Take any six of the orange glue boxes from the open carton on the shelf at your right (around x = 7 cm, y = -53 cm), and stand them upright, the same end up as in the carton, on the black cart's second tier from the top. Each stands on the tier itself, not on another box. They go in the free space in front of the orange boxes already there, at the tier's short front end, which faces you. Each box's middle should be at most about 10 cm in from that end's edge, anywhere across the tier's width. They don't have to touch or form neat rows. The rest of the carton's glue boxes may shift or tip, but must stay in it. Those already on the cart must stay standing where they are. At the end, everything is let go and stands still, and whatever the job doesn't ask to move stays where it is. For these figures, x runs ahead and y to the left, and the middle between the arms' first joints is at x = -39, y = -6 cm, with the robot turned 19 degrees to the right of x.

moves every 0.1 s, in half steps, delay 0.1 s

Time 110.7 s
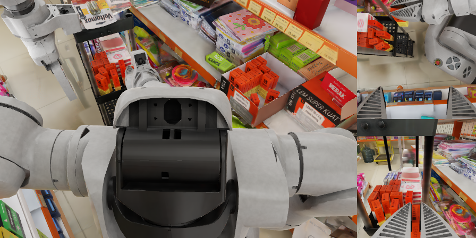C551 R456665437468538586594505533015e530663311 L423633392494598517549518415119e389531313

R454500542501498498500e486484554
R454498550
R466496551
R470498550
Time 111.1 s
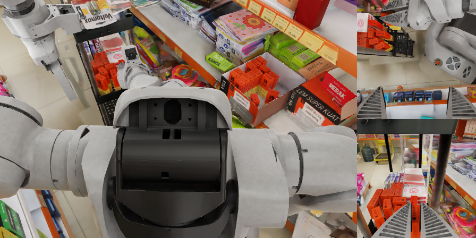C551 R450667446468539586594504533015e527660318 L423633392494598517549518415119e389531313

R476500552
R483510535e508490539
R489520518e518500525
R498528508
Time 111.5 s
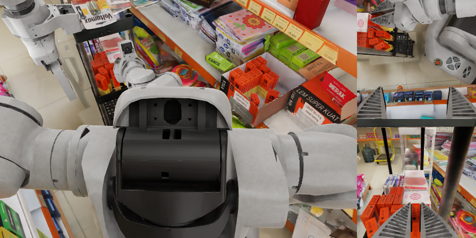C551 R447670453467539586594504534015e527658324 L423633392494598517549518415119e389531313

R498530501
R495518497
R495520495
R495524495
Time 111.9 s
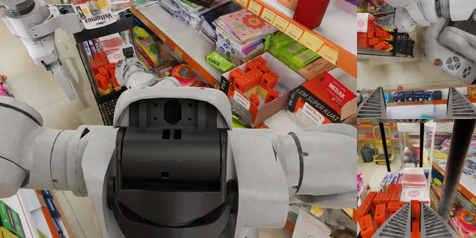C551 R447674454468538587594504533015e529659325 L423633392494598517549518415119e389531313

R495524495e517504506
R495514497e516502510
R499508502
R498506499
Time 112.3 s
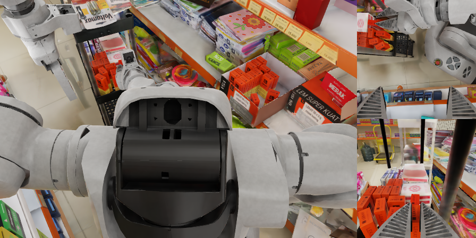C551 R447678454468539586594504533015e531660325 L423633392494598517549518415119e389531313

R495510497
R493512496
R493512496
R493512494
